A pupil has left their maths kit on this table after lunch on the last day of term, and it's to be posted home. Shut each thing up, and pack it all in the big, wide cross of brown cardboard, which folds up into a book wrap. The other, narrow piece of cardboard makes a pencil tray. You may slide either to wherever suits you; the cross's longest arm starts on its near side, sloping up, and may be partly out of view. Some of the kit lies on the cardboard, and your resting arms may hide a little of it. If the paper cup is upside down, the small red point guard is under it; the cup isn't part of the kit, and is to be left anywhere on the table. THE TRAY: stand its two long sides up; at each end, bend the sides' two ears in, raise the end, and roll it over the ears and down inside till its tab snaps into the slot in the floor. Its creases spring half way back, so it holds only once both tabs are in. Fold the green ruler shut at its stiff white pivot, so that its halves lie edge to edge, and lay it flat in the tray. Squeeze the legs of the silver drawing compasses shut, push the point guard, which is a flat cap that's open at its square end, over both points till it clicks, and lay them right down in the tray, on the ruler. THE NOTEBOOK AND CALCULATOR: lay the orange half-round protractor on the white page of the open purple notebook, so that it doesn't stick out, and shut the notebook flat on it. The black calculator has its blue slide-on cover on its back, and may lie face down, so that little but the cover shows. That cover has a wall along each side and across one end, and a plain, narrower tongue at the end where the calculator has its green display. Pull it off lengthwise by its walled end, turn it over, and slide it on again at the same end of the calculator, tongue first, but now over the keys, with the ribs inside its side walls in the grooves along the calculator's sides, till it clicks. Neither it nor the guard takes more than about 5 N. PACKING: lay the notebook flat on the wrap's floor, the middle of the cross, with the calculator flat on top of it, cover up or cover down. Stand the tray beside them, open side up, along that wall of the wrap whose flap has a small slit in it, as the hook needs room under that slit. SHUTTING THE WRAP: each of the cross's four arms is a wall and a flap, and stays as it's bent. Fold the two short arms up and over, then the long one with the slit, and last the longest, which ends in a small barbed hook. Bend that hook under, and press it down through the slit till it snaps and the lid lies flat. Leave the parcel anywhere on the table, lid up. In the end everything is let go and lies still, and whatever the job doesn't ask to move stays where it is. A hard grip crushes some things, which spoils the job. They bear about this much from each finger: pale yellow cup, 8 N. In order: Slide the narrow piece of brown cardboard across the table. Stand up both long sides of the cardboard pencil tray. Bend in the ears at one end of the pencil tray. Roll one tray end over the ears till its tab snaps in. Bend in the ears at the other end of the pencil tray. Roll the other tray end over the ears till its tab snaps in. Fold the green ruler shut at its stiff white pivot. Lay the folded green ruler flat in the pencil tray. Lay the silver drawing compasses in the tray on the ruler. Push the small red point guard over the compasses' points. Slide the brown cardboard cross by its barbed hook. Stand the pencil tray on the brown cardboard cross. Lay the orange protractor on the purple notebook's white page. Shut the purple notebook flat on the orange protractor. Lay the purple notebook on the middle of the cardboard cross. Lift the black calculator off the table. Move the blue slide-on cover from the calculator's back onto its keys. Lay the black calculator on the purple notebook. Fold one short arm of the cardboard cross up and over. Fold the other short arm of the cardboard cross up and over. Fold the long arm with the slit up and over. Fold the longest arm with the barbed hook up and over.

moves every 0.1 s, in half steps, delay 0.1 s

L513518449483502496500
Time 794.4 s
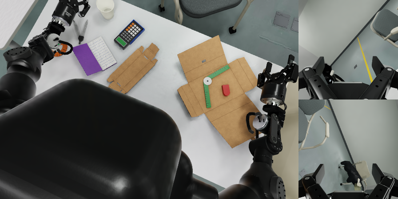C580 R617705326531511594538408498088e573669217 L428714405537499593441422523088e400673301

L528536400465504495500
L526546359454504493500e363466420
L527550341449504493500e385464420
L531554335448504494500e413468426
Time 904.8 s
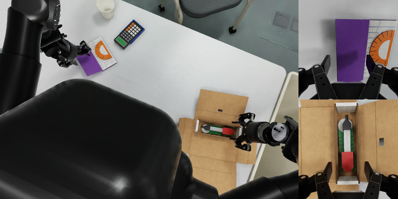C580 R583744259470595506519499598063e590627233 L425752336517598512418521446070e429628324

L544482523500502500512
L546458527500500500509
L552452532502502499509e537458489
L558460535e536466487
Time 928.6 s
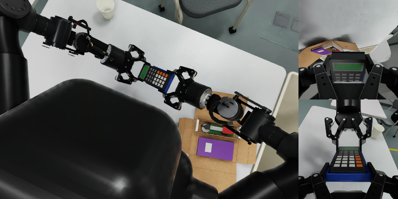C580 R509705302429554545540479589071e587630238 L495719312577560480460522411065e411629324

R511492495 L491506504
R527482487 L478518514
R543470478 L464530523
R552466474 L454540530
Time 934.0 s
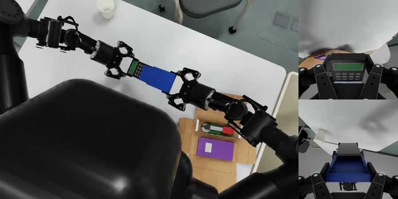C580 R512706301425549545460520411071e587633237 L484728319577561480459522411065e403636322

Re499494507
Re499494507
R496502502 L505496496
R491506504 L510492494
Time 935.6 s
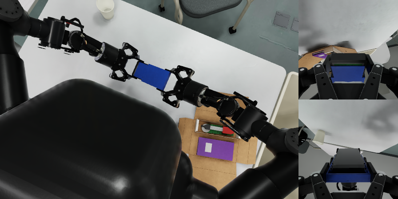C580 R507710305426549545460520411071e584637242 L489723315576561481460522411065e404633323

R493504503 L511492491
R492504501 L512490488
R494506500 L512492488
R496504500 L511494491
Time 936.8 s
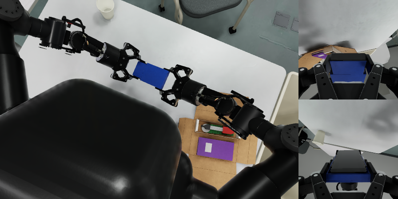C580 R506711306426550545460521411071e583637244 L490723315576562481460522411065e405633323

R502500499501500502509 L500500500
R502500499500500500505
L498504501
R500500500500500500507
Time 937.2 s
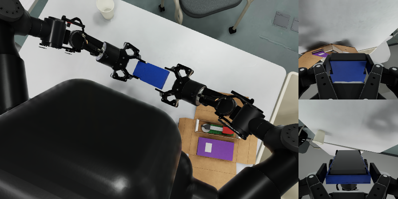C580 R506711306425549545460521411080e583637244 L490723315577561480460522411065e405633323

R502500499500500500507
R502500499500500500505
hold
hold
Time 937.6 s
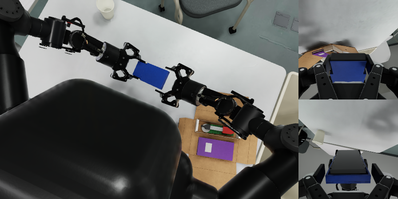C580 R506711306425549545460521411086e583636243 L490723315577561480460522411065e405633323

hold
R517486489
R536472477
R544472475 L514528472498494531490
R543476478 L529554445498490564490
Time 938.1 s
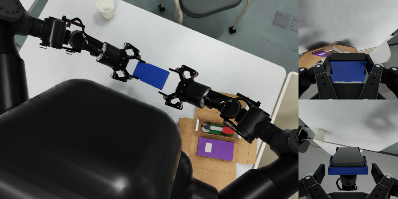C580 R510708303425549545460520411086e585634241 L490725315574565481460520410065e408633323

R525492483468518507500 L547550420499496570490
R513508490435538516500 L549550421503496570490
R499512492428546519500 L532528448502500540490
R496516495432548518500 L521504472500506506490
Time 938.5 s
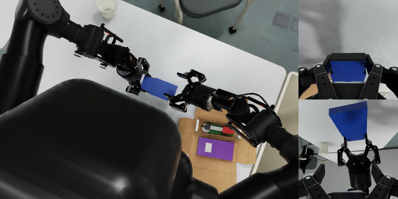C580 R515708300431559542439483423086e587629238 L497736301535592485462499408065e431633324

R491518495433550515500
R490518496433552515500 L500500504
R488516496436556513500
R490518496438558513500
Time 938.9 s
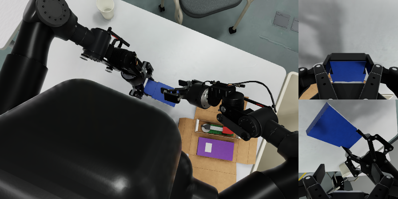C580 R515712300439570537421450465086e587630239 L498736301535592485461500408065e434633323

R488520492440560512500
R489522494443562509500
R486520493445564508500
R487518495447568507500e481522523
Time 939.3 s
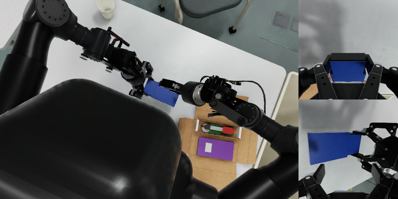C580 R514717298451582528426443537086e584633243 L498736301535592485461500408065e434633323

R490518496450570504500
R490520496451572503500
R488520496455574501500
R488522496457574501500e466508538
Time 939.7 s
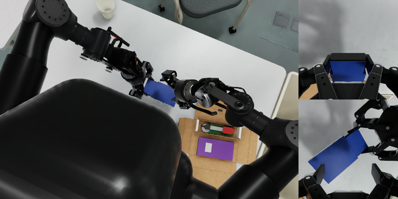C580 R514721297462590522457462582086e580637248 L497736301535592485461500408065e434633323

R487522495460576497500e464508539
R494520500464578491500
R486518497467580494500
R487520495469580493500 Le494510500
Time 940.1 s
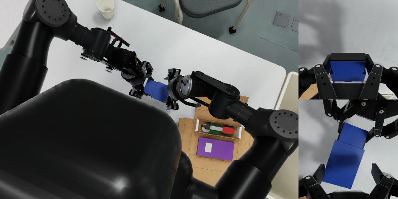C580 R512726296473596512511490599086e573639254 L497736301535592485461500408065e434633323

R508512508481556486500e442422563 Le494510500
R516508513490538487500e459448541
R515502511496518491500e478474520
R505500507
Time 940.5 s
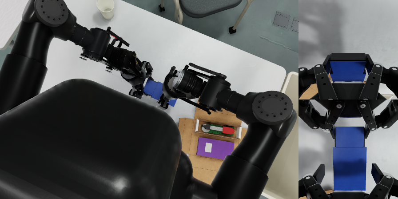C580 R511728295480598508539500592086e565630262 L497736301535592485461500408065e433634324

hold
hold
hold
hold
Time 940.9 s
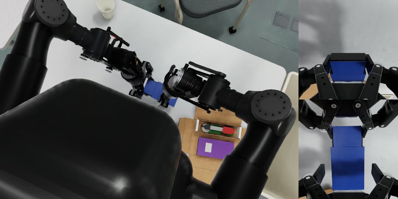C580 R511728296480598508540500592086e564630263 L497736301535592485461500408065e433634324

R496512502
R494522502
R493524499
R496514500e479486513
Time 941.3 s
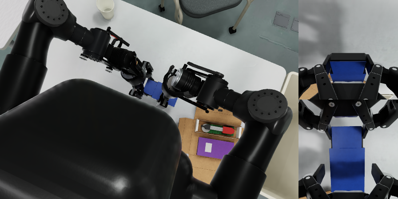C580 R511730296481598508540500592086e563631264 L497736301535592485461500408065e433634324

R496512502e476478516
R499510507
R496514502
R496516502
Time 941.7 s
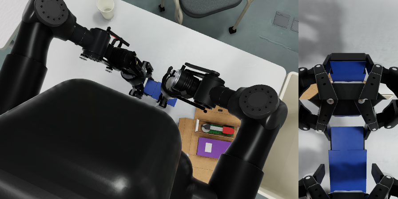C580 R510733296481598508539500592086e560629266 L497736301535592485461500408065e433634324

R496516502e479492511
R496510500e477486512
R500502504
hold
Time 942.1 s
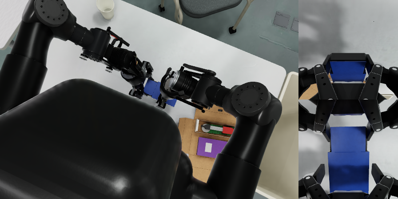C580 R510735296480598508539500592086e557629267 L497736301535592485461500408065e433634324

R500500500502500499469
R498500501502500499469
R497500499500500500479
R500500500500500500486
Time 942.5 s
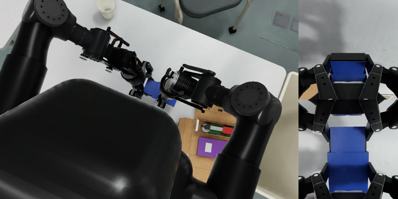C580 R510735296481598509539500592071e557629267 L497736301535592485461500408065e433634324

R500500500500500500486
R500500500500500500486
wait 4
L500500500500500500523
L500500500500500500523
L500500500500500500518
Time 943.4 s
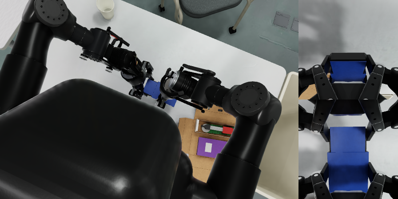C580 R510735296481598508539500592071e557629267 L497736301535592485461500408076e433634324

hold
hold
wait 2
L487482505
L474464511
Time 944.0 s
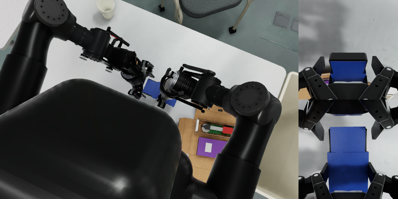C580 R510735296481598508539500592071e557629267 L497735301535592485461500408087e432634324

R522504480500498500490 L464462517
R544508460500494500490 L459472521
R557510450e538480482 L455478521
R537506469500498500490e520482490 L471486514
